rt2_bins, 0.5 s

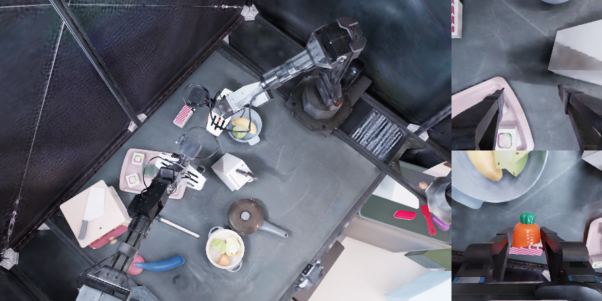R 217 -162 83, 32 12 -94, -31 95 1, 33. L 163 -3 132, 11 -57 -81, -98 -19 0, 54. Camera -121 151 1301, 19 -21 -96, -75 -66 -1

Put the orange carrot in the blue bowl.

0 93 95 147 151 67 91 189 128 128 128 128 128 128 19
